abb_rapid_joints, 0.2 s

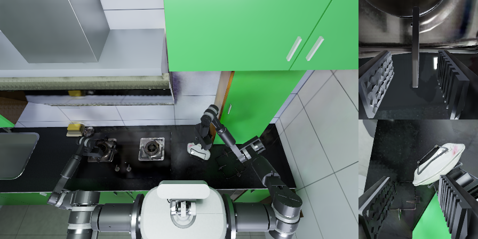R joints -35 91 54 -95 43 135 -58, 436 -121 344, 0 1 -100, 91 42 0, 40. L joints -98 -48 105 -97 -42 93 -10, 465 653 84, 1 0 -100, -11 -99 -1, 38. Camera -94 2 1419, 56 1 -83, 0 -100 -2
T_ROB_R: MoveAbsJ [-35.1,90.8,53.9,-95.5,43.2,135.4,-57.5], vmax, fine, tool0;
T_ROB_R: g_MoveTo 39.9;
T_ROB_L: MoveAbsJ [-98.1,-48.5,104.8,-97.2,-41.9,93.0,-10.2], vmax, fine, tool0;
T_ROB_L: g_MoveTo 37.6;

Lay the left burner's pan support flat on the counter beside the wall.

T_ROB_R: g_MoveTo 39.7;
T_ROB_L: MoveAbsJ [-97.7,-49.0,105.2,-96.2,-41.4,91.8,-9.7], vmax, fine, tool0;
T_ROB_L: g_MoveTo 36.4;
